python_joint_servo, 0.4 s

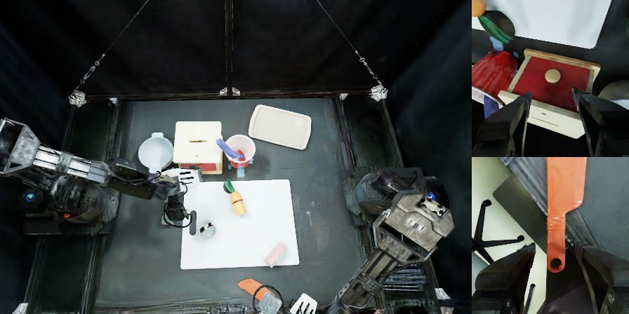R joints 50 32 -2 -13 60 94, -341 -141 15, 11 14 -98, 80 -60 0, 47. L joints -6 -5 43 47 41 47, 75 124 100, 44 -35 -83, 4 93 -37, 50. Camera -239 9 919, 40 -3 -91, -3 -100 1
right.servo_j([0.865, 0.561, -0.038, -0.219, 1.039, 1.638])
right.gripper.move(0.047)
left.servo_j([-0.108, -0.087, 0.751, 0.812, 0.709, 0.817])
left.gripper.move(0.050)

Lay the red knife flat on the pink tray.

right.servo_j([0.865, 0.565, -0.037, -0.218, 1.039, 1.636])
right.gripper.move(0.042)
